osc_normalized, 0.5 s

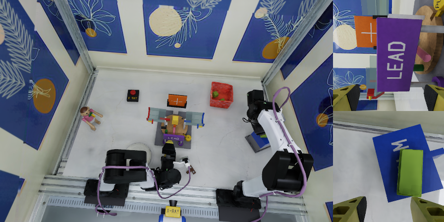R 312 -409 164, 16 -57 -81, -98 -18 -7, 45. L 207 25 96, 100 -6 -8, -8 -5 -100, 67. Camera -119 40 946, 52 2 -85, 7 -100 2

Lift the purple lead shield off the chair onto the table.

[-0.003, -0.016, -0.006, 0.005, 0.013, -0.039, 0.07, 0.025, -0.104, -0.061, 0.076, -0.017, 0.003, -0.43]
